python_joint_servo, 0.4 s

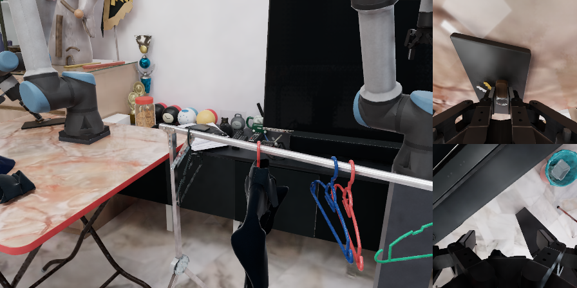R joints -204 -116 117 -90 -90 17, 330 -598 1052, -2 1 -100, -65 -76 0, 85. L joints -109 -77 134 -127 -117 298, 87 917 769, 32 -44 -84, 70 70 -11, 16. Camera -1228 -404 1229, 89 32 -33, 34 -94 0
right.servo_j([-3.554, -2.016, 2.038, -1.569, -1.570, 0.304])
right.gripper.move(0.085)
left.servo_j([-1.911, -1.339, 2.336, -2.212, -2.036, 5.210])
left.gripper.move(0.016)

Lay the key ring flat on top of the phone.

left.servo_j([-1.911, -1.338, 2.337, -2.214, -2.036, 5.210])
left.gripper.move(0.031)
